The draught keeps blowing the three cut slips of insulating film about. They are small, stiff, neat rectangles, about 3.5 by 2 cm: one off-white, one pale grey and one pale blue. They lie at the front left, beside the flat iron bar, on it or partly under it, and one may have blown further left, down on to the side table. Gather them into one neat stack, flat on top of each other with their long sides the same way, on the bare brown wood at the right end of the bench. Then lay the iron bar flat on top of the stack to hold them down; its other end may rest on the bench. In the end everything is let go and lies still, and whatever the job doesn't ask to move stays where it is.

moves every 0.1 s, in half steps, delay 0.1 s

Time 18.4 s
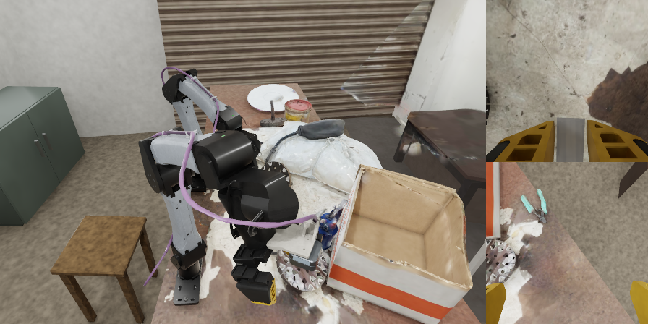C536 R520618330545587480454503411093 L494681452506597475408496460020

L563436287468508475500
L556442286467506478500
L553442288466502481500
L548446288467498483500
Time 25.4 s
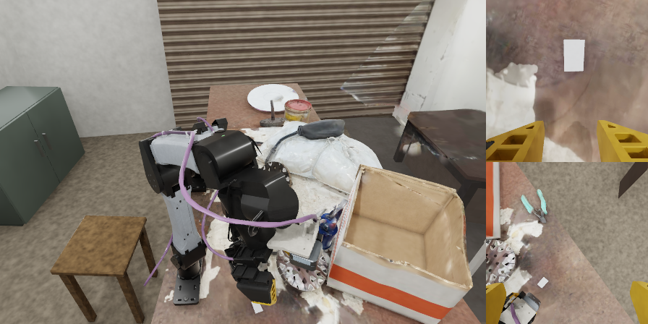C536 R520618329545587480454503411093 L505689375516593467407503462037

L513378605471456485500
L511394597472434483500
L517404599473416482500
L519408602472406480500
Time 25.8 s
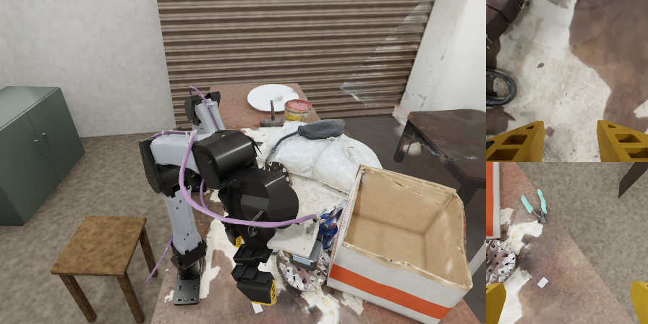C536 R520618329545587480454503411093 L502683398523593472417504445037

L518412605474402479500
L515418613476400478500
L514424624480398481500
L511434637483398484500
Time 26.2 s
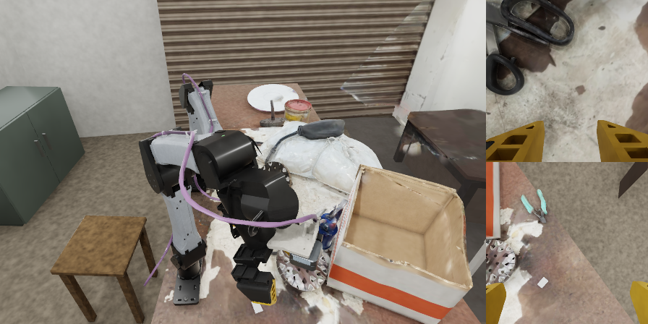C536 R520618329545587480454503411093 L502680416539591483449506414037

L508440645486398485500
L507444652489398486500
L507448657491396486500
L507450661493396486505
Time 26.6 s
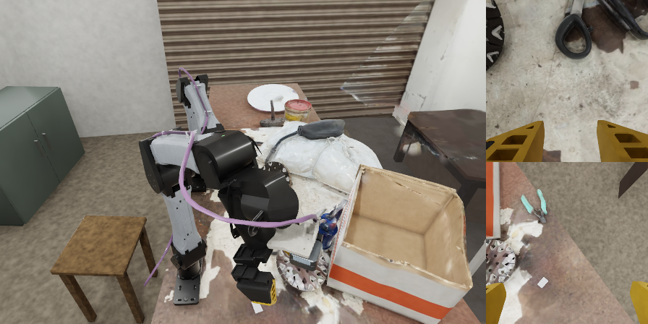C536 R520618329545587480454503411093 L501678435545589502492506400037

L506454664494396487505
L501456666496398487500
L501456666497400488500
L498458665498402487500
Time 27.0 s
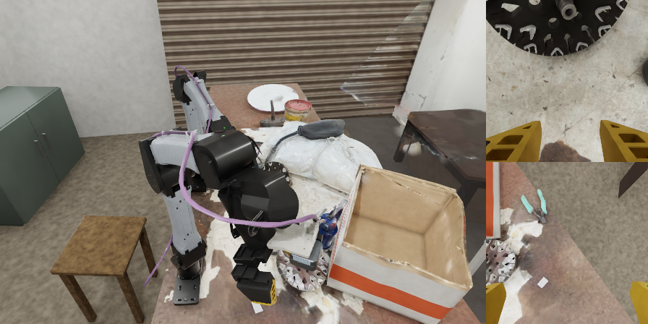C536 R520618329545587480454503411093 L502677457539589524542505409041

L495460665499404489500
L492462662501406488500
L491464660502408490500
L487466655503412492500
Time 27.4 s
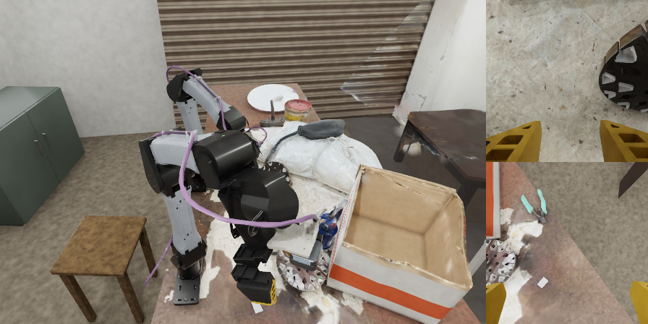C536 R520618329545587480454503411093 L504676481523589540582505442041

L483468653503414492500
L475468650504416494500
L469468646504418494500
L459468644504420494500
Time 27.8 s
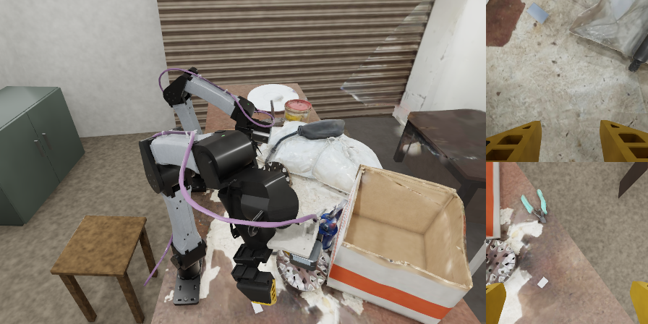C536 R520618329545587480454503411093 L503676505501588547599505490041

L454468643505422496500
L441468635506424495500
L434466630505426493500
L420476619508428489500
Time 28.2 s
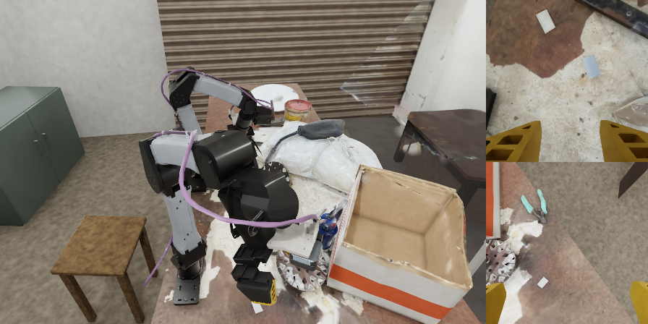C536 R520618329545587480454503411093 L493676528476588540592508539041

L415488613510430488500
L427516593511444490500
L445542578510458493500
L468558558511478495500
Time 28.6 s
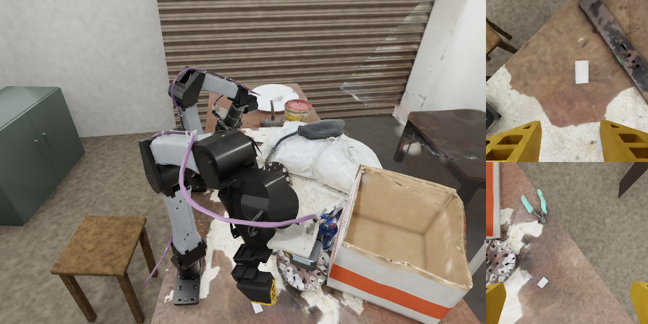C536 R520618329545587480454503411093 L478680544462588527568507573041

L487556551512490492500
L502538546515498490500
L509522542517502489500
L513502536515504490500
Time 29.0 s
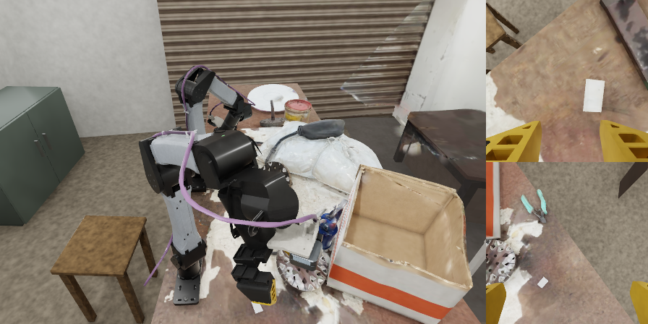C536 R520618329545587480454503411093 L473692548459588522562509578041

L510490531514504493500
L507480528513502494500
L503478521511502495500
L500478518510502497500
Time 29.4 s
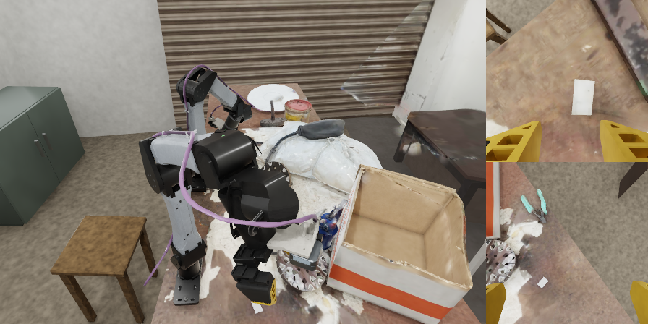C536 R520618329545587480454503411093 L475694550461589525563506578041

L499478516508502498500
L500478518508500498500
L500476518508500498500
L500476518510500497500
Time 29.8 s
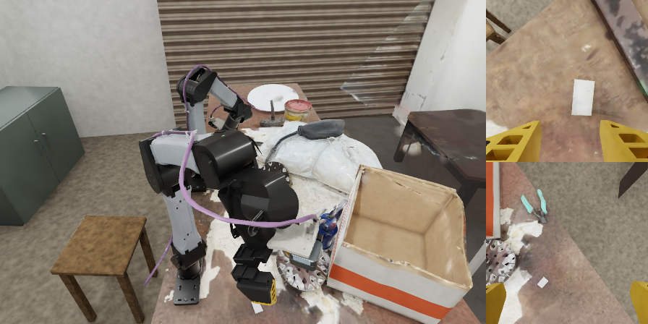C536 R520618329545587480454503411093 L475695549461589525563506578041

L500476518509500496500
L501476520509500496500
L501476520510500497500
L502476517510502497500
L502476517510502497500
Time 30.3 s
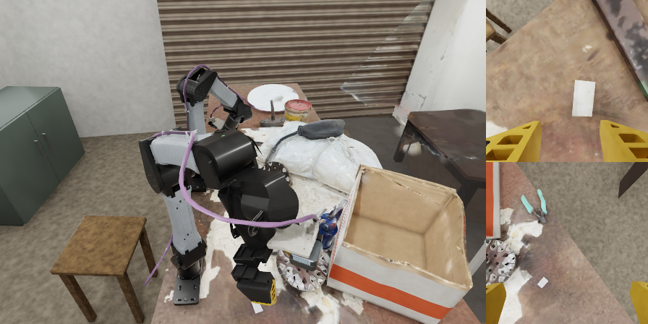C536 R520618329545587480454503411093 L474695550461589525563506578041

L502476517510502497500
L497478526510506497500
L494482534512510497500
L490490543513516496500
L488496548515518495500
L493498546515518495500
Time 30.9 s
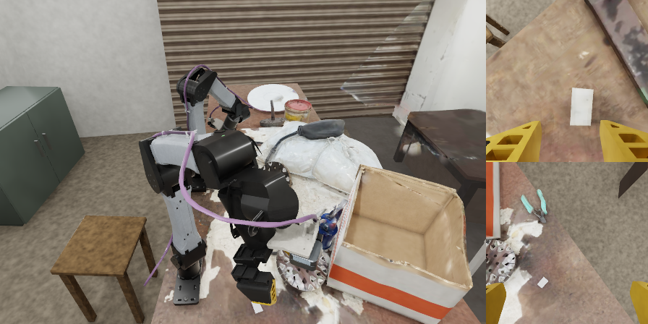C536 R520618329545587480454503411093 L473696551462589526565506575041

L500498547517516494500
L508496539517512494500
L507498532515508495500
L507496528513504496500
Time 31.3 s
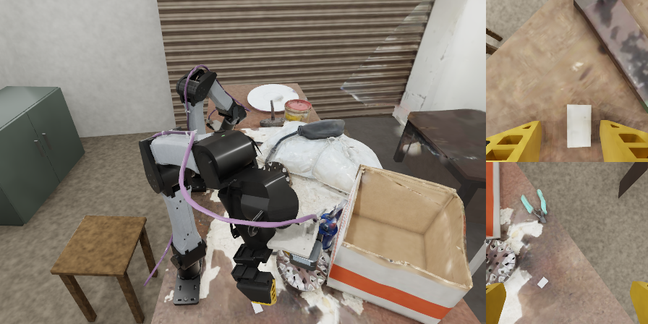C536 R520618329545587480454503411093 L471700554465589530570504571041

L505496524512502497500
L504492522510500497500
L503488521508500498500
L501490515506500499500
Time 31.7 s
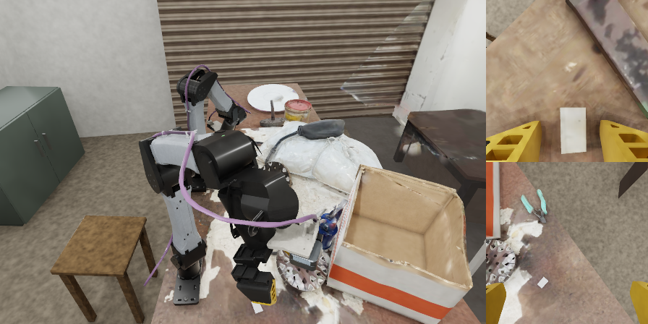C536 R520618329545587480454503411093 L472701555466588532571502570041

L501496511
L501496511
L500494509
L499494507
L499494507
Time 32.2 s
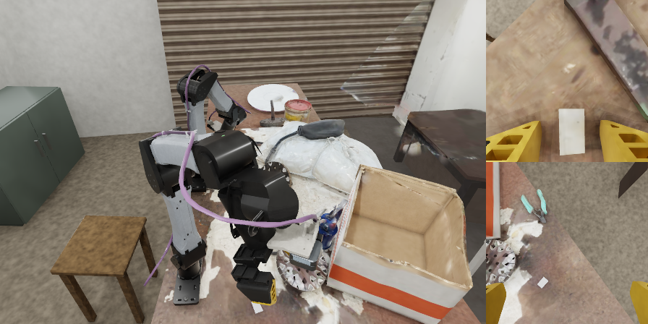C536 R520618329545587480454503411093 L472701555466588533571501570041

L499494507
L499494507
L499494507
L499494507
L499496507
L501496506
L501496506
L500496504
L500496504
L500496504
L500496504
L500496504
L500496504
L502496504
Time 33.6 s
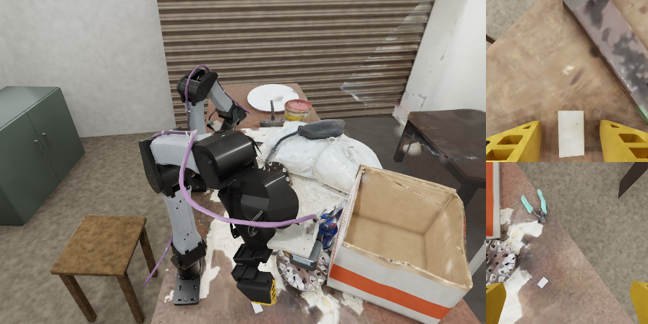C536 R520618329545587480454503411093 L472701556466588533571501570041

L501496502
L501496502
L501496502
L501502502
L501506502
L501506502500500500495
L503506501499500498495
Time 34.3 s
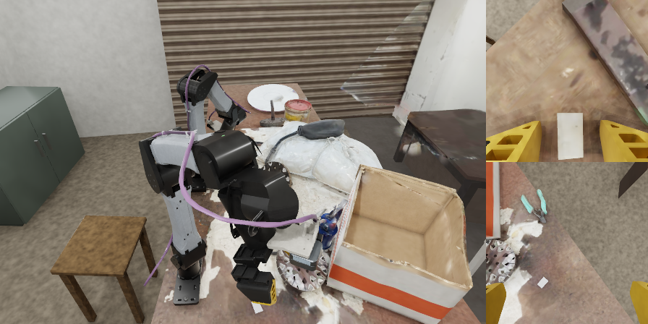C536 R520618329545587480454503411093 L472701556465587534571501570040

L502506499497500499494
L504506498497500499494
L504506498497500499494
L505506497497500499494
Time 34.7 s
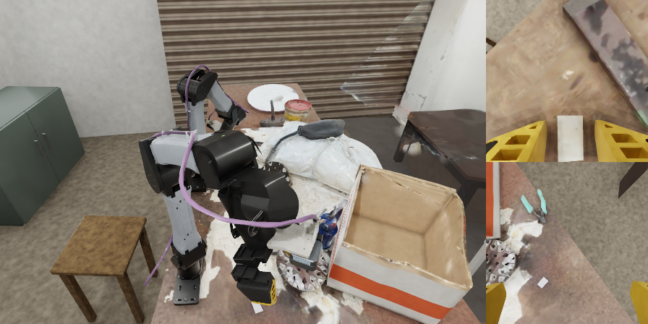C536 R520618329545587480454503411093 L471701556465587535571500571032

L505506497497500499494
L505506497497500499494
L505506497497500499494
L505506497496500497494
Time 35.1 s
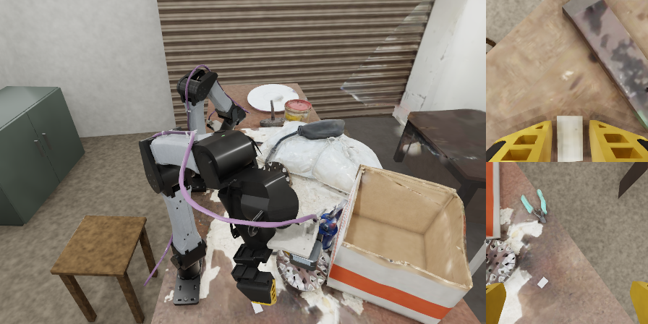C536 R520618329545587480454503411093 L471701556465587535571500571024

L505506497496500497494
L505506497496500497494
L505506497496500497494
L505506497496500497495
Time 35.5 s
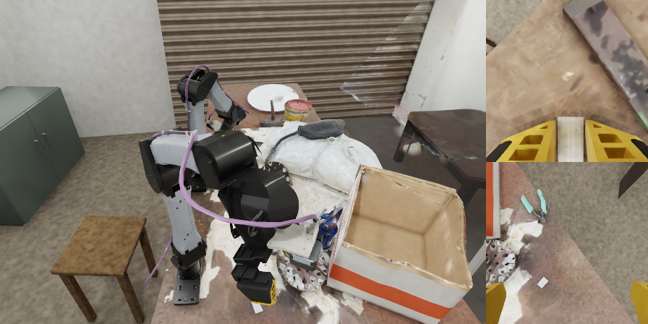C536 R520618329545587480454503411093 L471701556465587535571501571018

L505506497496500497495
L505504497496500497507
L505502497
L505502497
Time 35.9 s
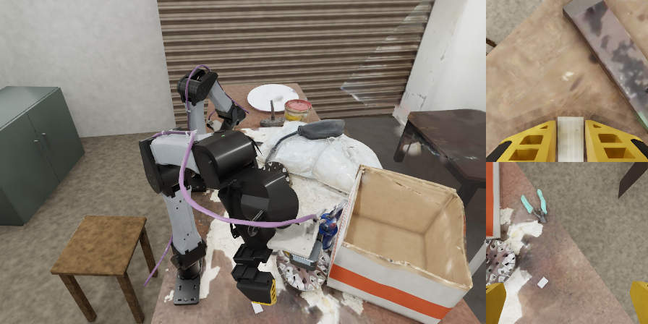C536 R520618329545587480454503411093 L471701556465587535571501571018

L505502497
L505502497
L505502497
L505502497
L506500499
L505502497
L508500498
L508500498
L506500499
L506502499
L508500498
L508500498
L508480498
L508460498
L514432493496500497500
L517406489496500502500
L531394472498516501500
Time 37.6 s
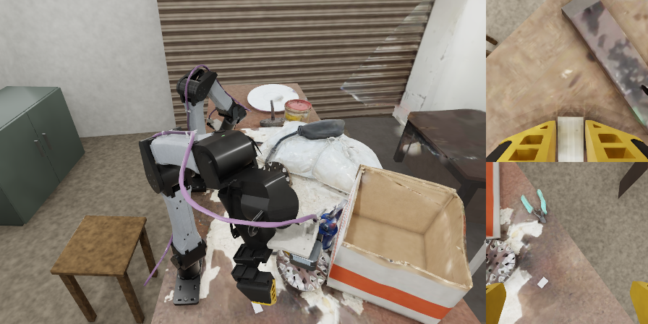C536 R520618329545587480454503411093 L472698557465588533571501571018

L541396447496532502500
L549412423495554504500
L555422416494570505500
L562434412494582505500
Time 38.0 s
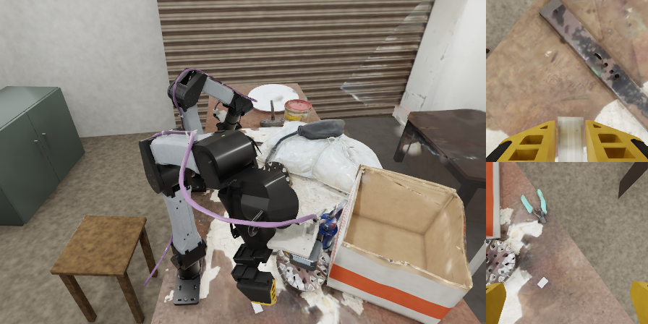C536 R520618329545587480454503411093 L482685551474588540583499556018

L562442412494586505500
L557452406494588505500
L552456401495588507500
L542462395496590506500
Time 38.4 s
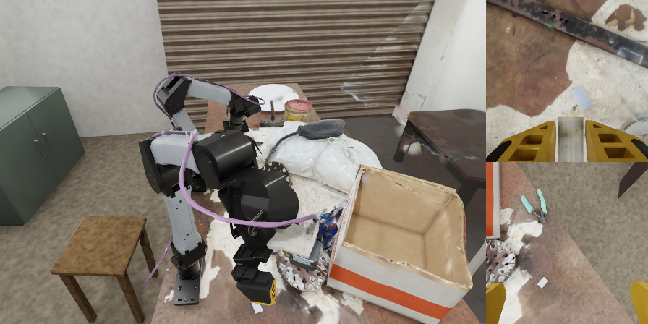C536 R520618329545587480454503411093 L494678536494589546599500514018

L534466392496590506500
L522470389498588505500
L512476387498588505500
L504482385499588507500
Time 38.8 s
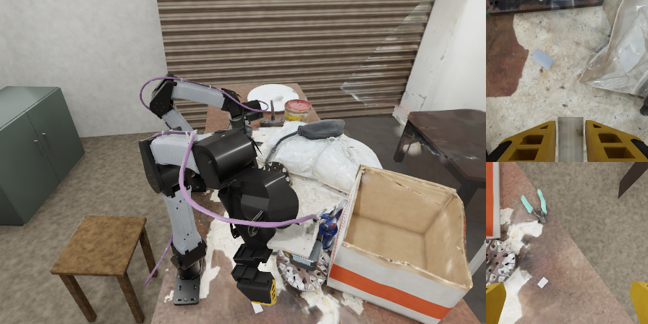C536 R520618329545587480454503411093 L502674518516589543594500466018

L496486386499588507500
L490492387500588509500
L486492389499586507500
L484494390499586507500
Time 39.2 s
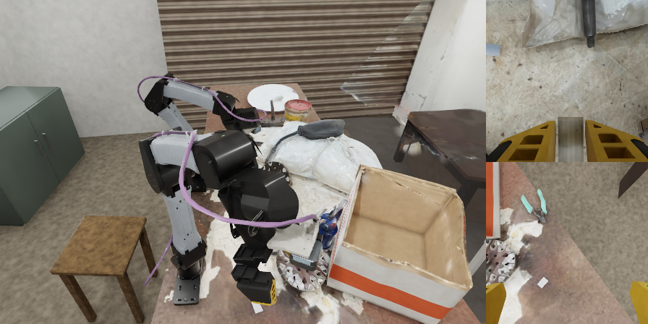C536 R520618329545587480454503411093 L504672499533590530567500426018

L482494391500586504500
L483494388500588504500
L487492386499588503500
L493490385499590503500
